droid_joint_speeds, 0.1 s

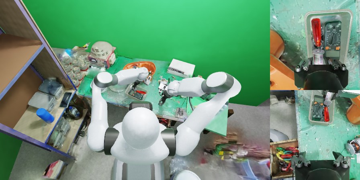R joints 76 58 -134 117 92 -20 -11, 425 -178 135, 23 20 -95, 92 -38 14, 89. L joints -32 -83 90 -65 -10 31 67, 586 46 63, 16 24 -96, -88 48 -3, 39. Camera -199 14 1310, 52 1 -85, 1 -100 -1

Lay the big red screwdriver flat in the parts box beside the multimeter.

[0.00, 0.00, 0.00, 0.00, 0.00, 0.00, 0.00, 0.00, 0.00, 0.00, 0.00, 0.01, 0.00, -0.01, 0.00, 0.40]
